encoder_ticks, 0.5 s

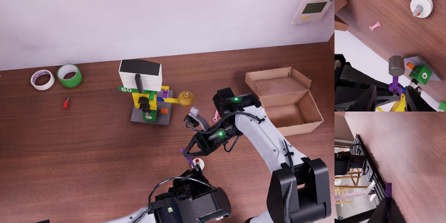R joints 9 95 72 -75 -54 -27, 241 -68 184, -22 78 -58, 44 -45 -78, 4. L joints -79 86 63 -34 -42 86, 184 -78 192, 74 -26 -62, -22 78 -58, 28. Camera -1 1 919, 47 -3 -88, -9 -100 -2
2155,3130,2864,1198,1435,1736,4,1150,3026,2765,1657,1569,3024,28

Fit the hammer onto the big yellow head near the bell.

2155,3130,2864,1198,1435,1736,0,1172,3043,2752,1690,1581,3044,28
